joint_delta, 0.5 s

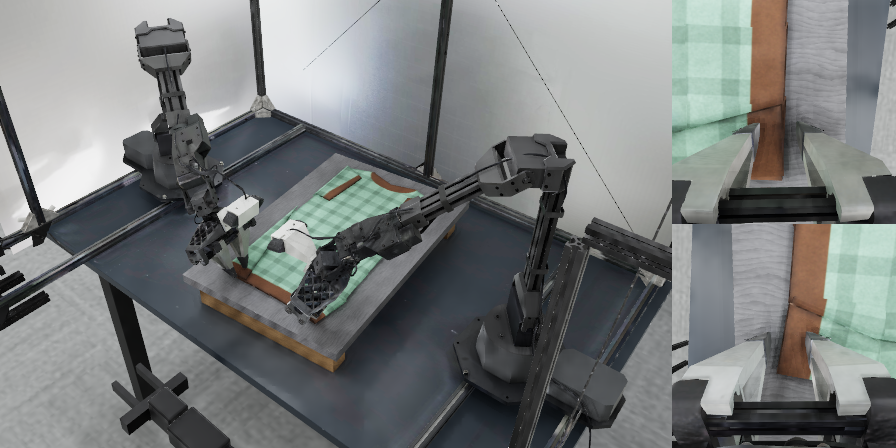R joints 36 0 34 -24 35 49, -194 -131 105, -5 42 -91, 99 12 1, 27. L joints -32 14 14 26 44 -54, -200 49 109, 5 -43 -90, -100 -10 0, 28. Camera -827 -729 989, 60 50 -62, 64 -77 0

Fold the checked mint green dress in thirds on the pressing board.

R500506499496507514473 L500510506501497492472
